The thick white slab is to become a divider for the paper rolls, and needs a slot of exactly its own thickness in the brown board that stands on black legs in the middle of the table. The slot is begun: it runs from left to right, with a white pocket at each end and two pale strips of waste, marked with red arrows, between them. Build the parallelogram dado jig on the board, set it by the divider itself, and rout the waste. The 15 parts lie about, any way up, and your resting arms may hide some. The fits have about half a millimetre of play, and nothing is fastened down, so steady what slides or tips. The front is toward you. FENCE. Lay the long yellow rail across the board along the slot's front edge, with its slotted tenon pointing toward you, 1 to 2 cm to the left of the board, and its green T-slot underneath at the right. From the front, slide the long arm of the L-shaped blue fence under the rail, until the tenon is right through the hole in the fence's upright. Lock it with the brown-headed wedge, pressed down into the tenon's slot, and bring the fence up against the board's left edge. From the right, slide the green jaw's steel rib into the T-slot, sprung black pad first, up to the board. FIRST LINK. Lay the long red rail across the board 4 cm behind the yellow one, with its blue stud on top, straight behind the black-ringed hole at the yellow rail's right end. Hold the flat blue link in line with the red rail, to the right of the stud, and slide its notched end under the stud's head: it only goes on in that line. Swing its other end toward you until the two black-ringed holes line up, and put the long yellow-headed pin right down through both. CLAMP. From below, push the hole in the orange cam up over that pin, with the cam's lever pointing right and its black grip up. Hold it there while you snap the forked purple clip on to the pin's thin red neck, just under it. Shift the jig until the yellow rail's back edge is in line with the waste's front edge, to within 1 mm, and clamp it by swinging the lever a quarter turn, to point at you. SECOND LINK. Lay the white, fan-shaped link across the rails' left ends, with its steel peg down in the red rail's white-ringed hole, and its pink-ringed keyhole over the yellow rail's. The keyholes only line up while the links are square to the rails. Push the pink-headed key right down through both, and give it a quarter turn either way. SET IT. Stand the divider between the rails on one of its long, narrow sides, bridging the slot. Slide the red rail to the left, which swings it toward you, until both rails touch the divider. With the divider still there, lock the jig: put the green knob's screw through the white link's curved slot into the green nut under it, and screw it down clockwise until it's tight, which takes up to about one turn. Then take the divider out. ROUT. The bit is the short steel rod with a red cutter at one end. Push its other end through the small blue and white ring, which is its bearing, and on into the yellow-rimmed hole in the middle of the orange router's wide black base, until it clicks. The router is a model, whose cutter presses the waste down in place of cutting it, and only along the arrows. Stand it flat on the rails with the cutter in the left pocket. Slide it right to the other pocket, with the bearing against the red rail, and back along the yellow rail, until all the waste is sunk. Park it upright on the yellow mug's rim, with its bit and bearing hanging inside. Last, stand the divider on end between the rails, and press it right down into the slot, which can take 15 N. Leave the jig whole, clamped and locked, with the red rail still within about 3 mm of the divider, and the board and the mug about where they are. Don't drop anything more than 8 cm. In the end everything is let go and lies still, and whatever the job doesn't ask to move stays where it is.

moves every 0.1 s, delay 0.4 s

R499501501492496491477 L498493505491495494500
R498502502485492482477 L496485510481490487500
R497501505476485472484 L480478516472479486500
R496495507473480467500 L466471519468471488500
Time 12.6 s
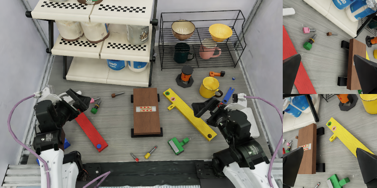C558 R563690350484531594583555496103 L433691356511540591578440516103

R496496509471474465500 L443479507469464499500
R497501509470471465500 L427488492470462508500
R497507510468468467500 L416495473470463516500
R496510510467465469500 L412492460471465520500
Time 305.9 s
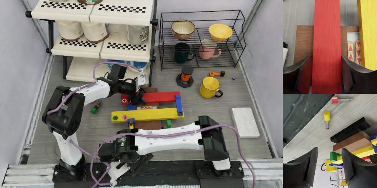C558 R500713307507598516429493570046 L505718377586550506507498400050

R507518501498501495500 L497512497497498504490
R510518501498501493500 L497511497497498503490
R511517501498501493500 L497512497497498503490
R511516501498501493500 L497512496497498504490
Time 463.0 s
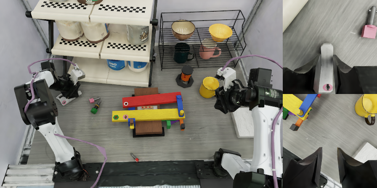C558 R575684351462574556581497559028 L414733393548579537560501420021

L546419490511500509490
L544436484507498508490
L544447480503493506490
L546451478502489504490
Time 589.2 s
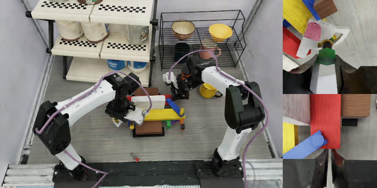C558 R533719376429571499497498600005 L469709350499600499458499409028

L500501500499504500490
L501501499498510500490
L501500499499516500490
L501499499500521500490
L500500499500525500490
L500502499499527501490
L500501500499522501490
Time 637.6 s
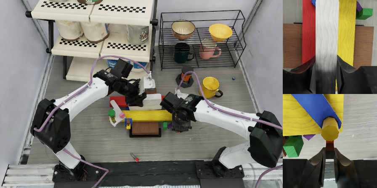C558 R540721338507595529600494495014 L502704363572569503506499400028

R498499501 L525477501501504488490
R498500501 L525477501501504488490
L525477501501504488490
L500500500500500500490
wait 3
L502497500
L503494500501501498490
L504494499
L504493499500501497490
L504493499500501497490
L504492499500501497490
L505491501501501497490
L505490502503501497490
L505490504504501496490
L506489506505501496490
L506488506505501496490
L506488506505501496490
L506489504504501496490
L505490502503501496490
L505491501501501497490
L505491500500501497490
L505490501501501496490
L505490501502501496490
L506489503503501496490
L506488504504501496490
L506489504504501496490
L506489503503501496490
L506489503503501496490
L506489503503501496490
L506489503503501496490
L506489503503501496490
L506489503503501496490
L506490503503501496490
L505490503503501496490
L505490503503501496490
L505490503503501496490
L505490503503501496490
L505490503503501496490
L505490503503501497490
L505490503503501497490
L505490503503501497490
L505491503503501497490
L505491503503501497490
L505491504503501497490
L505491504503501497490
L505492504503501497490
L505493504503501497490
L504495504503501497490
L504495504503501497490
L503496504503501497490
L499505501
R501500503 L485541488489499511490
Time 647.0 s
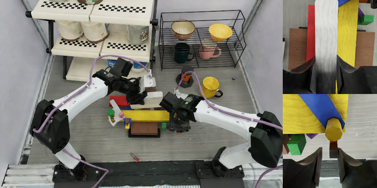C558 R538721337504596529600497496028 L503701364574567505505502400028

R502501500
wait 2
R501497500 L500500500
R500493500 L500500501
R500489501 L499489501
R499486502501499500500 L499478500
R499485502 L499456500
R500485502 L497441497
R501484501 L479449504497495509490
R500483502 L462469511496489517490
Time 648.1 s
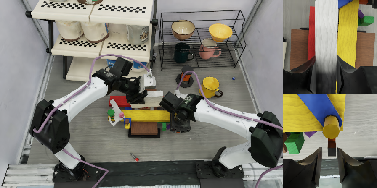C558 R538720337505596528600496496028 L504699365575566506505503400028

R499481501502497499500 L438511518494483528490
R497479501501496499500 L419544528493476537490
R487478499499489498500 L406561530493474543490
R480479497497484497500 L401559529495475545490
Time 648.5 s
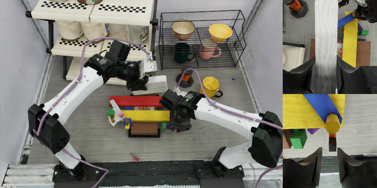C558 R538716337505596528600496496028 L505674368579561512506512401028

R463483491493473495500 L399549524496477545490
R452486484490465495500 L397542519496479545490
R439489476487456494500 L394536512495480546490
R433491469485450494500 L392532506493481547490
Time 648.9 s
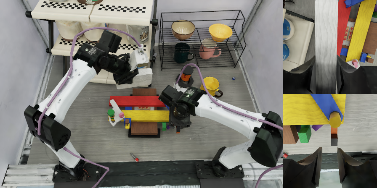C558 R536710339505596528600496498028 L487675375559576525523514404028

R431496460483446494500 L390526498491482549490
R433502453482445493500 L389523492488483550490
R440513446482446492500 L388519484484485551490
R446521442481448490500 L388515478481485552490
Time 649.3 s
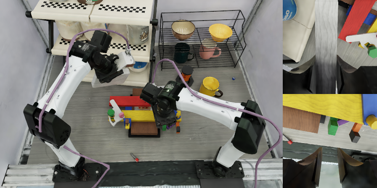C558 R519706336502598521595492530028 L462681381525590536536525410028

R464535450483458486500 L389509472477487554490
R479544459484468483500 L390502467473488555490
R498544474488481482500 L393504464466491556490
R506538485491489483500 L396507462460493556490
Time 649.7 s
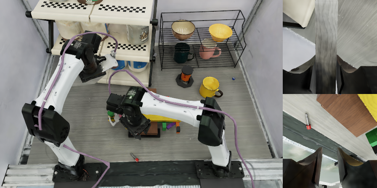C558 R495709324501600506568495573028 L435683382488593535541537416028

R508519491494494490500 L421532467457498543490
R505503492496496495500 L447553474456502529490
R503494492497496499500 L471565482463505517490
R502492493497497500500 L482569486469506510490
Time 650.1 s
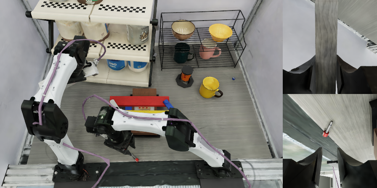C558 R486725313517598495543497590028 L408684376450585517538539416028

R501493493497497500500 L485558487477504509490
R501493493498497500500 L485547488483503509490
R501494494 L486529489486502509490
R501496495 L487516487487502509490
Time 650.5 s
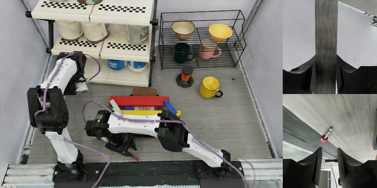C558 R487730313523597493541496591028 L395700370435575492533518407028

R501497496 L487507485487502509490
R500498498 L487504483485502509490
R500498499 L487504481484502509490
R500498500 L487503480484502509490
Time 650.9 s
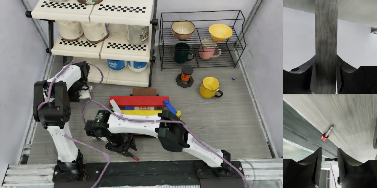C558 R487729312524597492539498592028 L395714371435575489531514406028

R500498500 L487502481485502509490
R500498500 L489497485488502509490
R500498500 L491492491492501508490
L494491496496501506490
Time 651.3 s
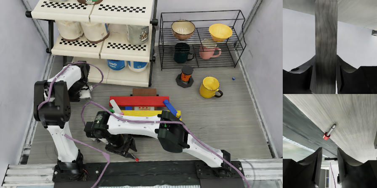C558 R487729311524597492538498592028 L395715371435575490531514406028

L497493498498501504490
L499496500
L500498501
hold
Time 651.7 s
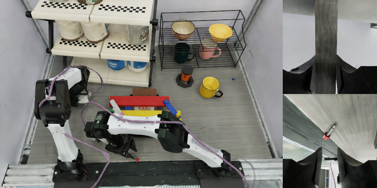C558 R487729311524597492538498592028 L392717367431570482529505405028

hold
hold
hold
hold
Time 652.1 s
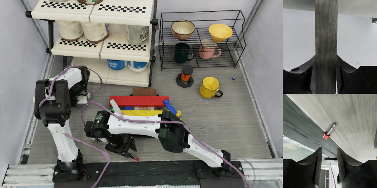C558 R487728311523597492538498592028 L391715367429567481528504404028

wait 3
R500508501500502500500 L501505501
R500514501500504500500 L500509501
R499514501501504500500 L500509501
R496514502501504501500 L500512501
R494513503501504502500 L500513500499500500490
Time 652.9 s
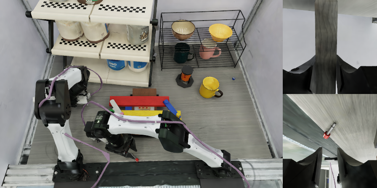C558 R488728311524597492538498592028 L391715367428567481528504404028

R495513503501503502500 L500514499
R497514503 L500514499
R496513503 L500513499
R496511503 L500512499
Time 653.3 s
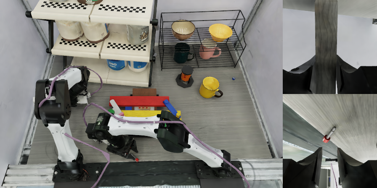C558 R489731311525596492540497591028 L391716367428568482528505404028

R496511503 L500510499
R497513503 L500508499
R498512503 L500507499
R497509503 L500507499
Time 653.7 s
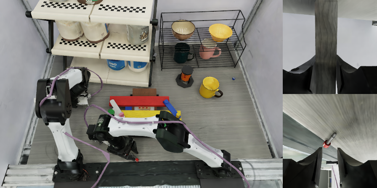C558 R488734311525597492541497591028 L391718367428567481528504404028

R497507503 L500506499
R498506503 L500504500
R498506503 L500502501
R499506503 L500502501
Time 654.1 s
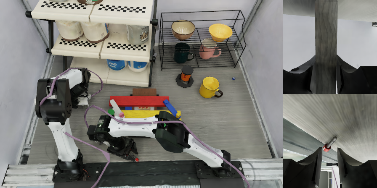C558 R488736311524597492541497591028 L391719367428567482528504404028

R499506503 L500502500
R499505502 L500502500
R500505502 L500502500
R501505501 L500502501
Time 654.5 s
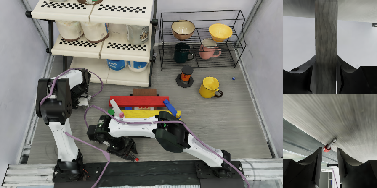C558 R488736311523597492542498591028 L391720367428567481528504404028

R501505501 L500502501
R501504500 L500502500
R501503500
hold
hold
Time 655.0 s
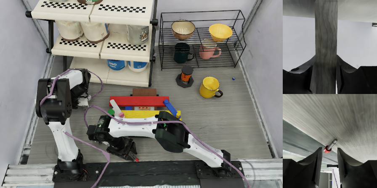C558 R487737311522597492542498591028 L391720367428567481528504404028

hold
hold
R500501501 L501502500
R501502503 L501503500
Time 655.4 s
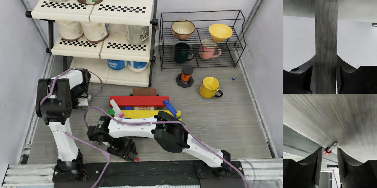C558 R487738311523597492542497591028 L391720367428567481528504404028

R501502503 L501503500
R501502502 L501503500
R502502502 L501503500
R502502501 L501503500
R502502501 L501503500
R502501501 L501503500
R502501501 L501503500
R502501501 L501502500
R502501501 L501502500
L501502500
L501502500
L501502500
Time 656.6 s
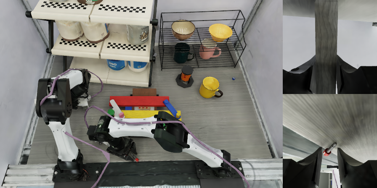C558 R487738311523597492542497591028 L391720367428566481528503404028

L501502500
R499500500500500500471 L501502500500500499529
R499499500500500500471 L501501501500500499529
R499499500500500500482 L501501501500500499528
R499499500500500500494 L500494500
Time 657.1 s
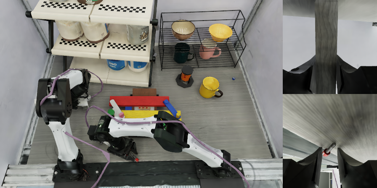C558 R488738311523597492542497590028 L391720367427566481528503404028

R499499500500500500494 L500491500
R499499500500500500494 L499490500
L499490500
L499490500
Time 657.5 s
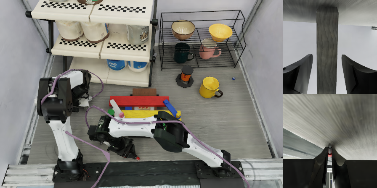C558 R488739311524597492542497590006 L392723367429568481528503404056

L499491500
L499491500
L499491500
L499491501
L499492502
L499493503
L499496503
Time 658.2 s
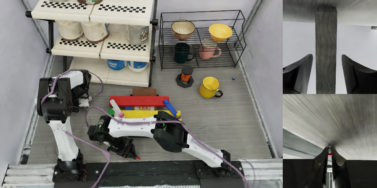C558 R488739311524597492542497590007 L392722367429568480528502404056

L500498503
hold
hold
hold
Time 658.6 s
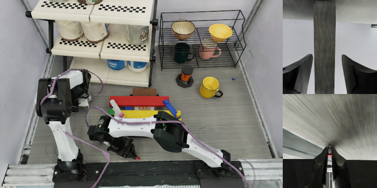C558 R488739311524597492542497590007 L392721366429568481528503404056

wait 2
L510493502
L519485505
L529475506
L537471505
L537472499497499499500
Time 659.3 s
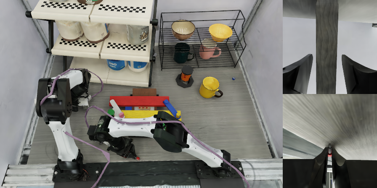C558 R488739311524597492542497590007 L391720367428567481528503404056

L536476495495497499500
L529484491494496499500
L524490491493496499500
L515501489492495499500
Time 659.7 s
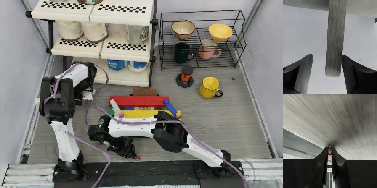C558 R488739311524597492542497590007 L399711373427567487525508403056

L509507489492496499500
L505511491493496499500
L504513492494497498500
L504513494495497498500
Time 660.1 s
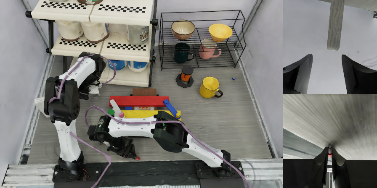C558 R488739311524597492542497590007 L408701374427567489524510404056

L504514495495497498500
L504512496495498499500
L503508497497499499500
L502503498
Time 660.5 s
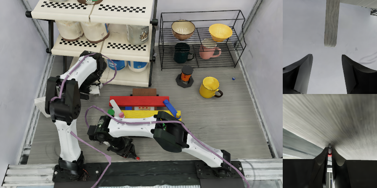C558 R488739311524597492542497590007 L408700373427567486526508404056

hold
hold
hold
hold
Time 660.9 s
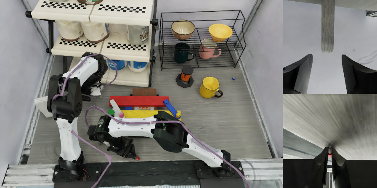C558 R488739311524597492542497590007 L409704372428567482528504404056

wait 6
R500500499 L498483493509497497524
R500500498500499500494 L496468488518493494524
R498487499500499502494 L497458478527486490517
R497474500501499503494 L498455471533481486500
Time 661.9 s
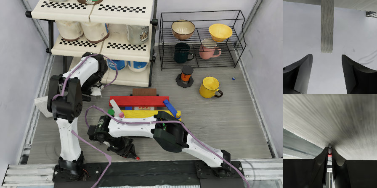C558 R488739311524597492542497590007 L410704372428567481528503404056

R488443504506498516494 L501468463533473483500
R480414507511497528494 L503481458531468479500
R471412512517495537494 L509491457529464477500
R463426516522493542494 L514495459529462475500
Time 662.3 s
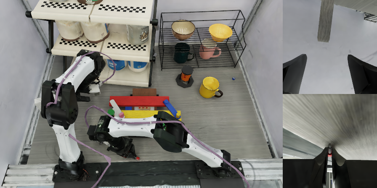C558 R487738311523597492542497590007 L410695368432573490533518407079

R460461517524493537494 L520499462528461473500
R454489517525494533494 L524502465526460472500
R448507518524496531494 L530509469522458470500
R445509519523498533494 L534515473518456468500
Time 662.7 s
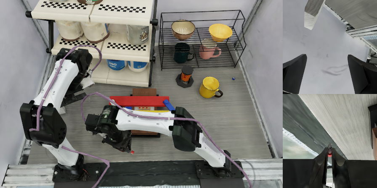C558 R481715314497600500542501591007 L410685355448585500560537429079

R446504518522499534494 L540523479512454466500
R448498518520500535494 L544528484508452465500
R453496515519501535494 L547533491502451465500
R459496513517502534494 L549536496499451465500
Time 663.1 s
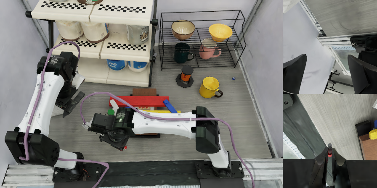C558 R474712316470594518538495592007 L415684342468595507588532466079

R467496510516502532494 L549538503494451467500
R471493509514502531494 L548538507490451468500
R476488507513502529494 L546536509486452470500
R480483506512503528494 L544536510482453470500
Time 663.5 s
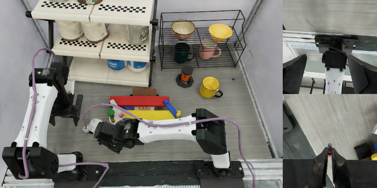C558 R466719319450581530539490592007 L425692331494600500599506510079

R484479505511503527494 L541533510479454471500
R489478504510503526494 L540530510477454472500
R493478504510503526494 L537523510478457475500
R497478504510503525494 L534518511478459477500
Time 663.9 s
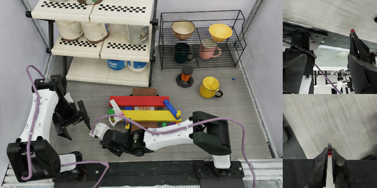C558 R463726321437568537542489590007 L437704326522597488584487554079

R500477503509503525494 L527511513482464480500
R503474503509504525494 L522507514485469483500
R505472502508504525494 L515503515492478488500
R506470502508504525494 L510500515497486491500
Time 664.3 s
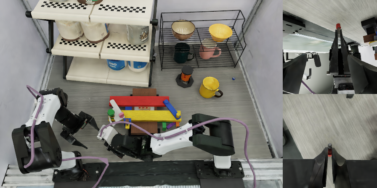C558 R464728321429556542545491589007 L447714323550584478552491585079

R507470501507503523494 L505499515500491494500
R508470502507503522494 L503499514500493495500
R507472502506503520494 L502499512500494495500
R507475501506503519494 L502499511500495495500
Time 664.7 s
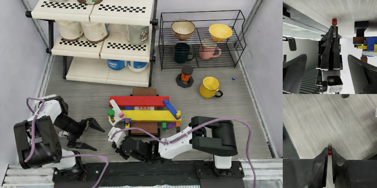C558 R469729321423545546548492587007 L453717322564574480528501596079

R503480501505503516494 L502499509501496496500
R501486500504502514494 L501499507502498498500
R499492500504502511494 L501499504
R500501500503501508494 L500499502
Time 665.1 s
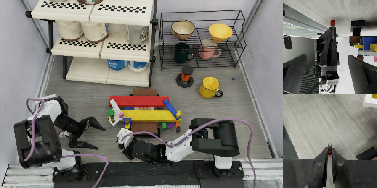C558 R473728322420534549550495586007 L453717324567572482524502597079

R502505499503501506494
R502505499503501505494
R502500499503501505494
R502497499503501505494
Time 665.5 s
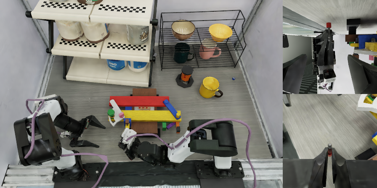C558 R473726322418526550552498585007 L454717326569570485522500598079

R502494499502501505494
R503494499502501505494
R503496499502501504494
R504496499502501504494
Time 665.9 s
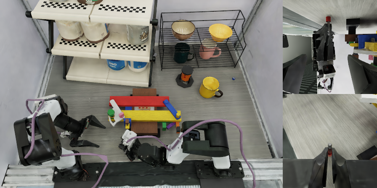C558 R473730322418526551552498585007 L454717326569570485522500598079

R502496499502501504494
R500494500502500504494
R498493501501500503494
R499495501
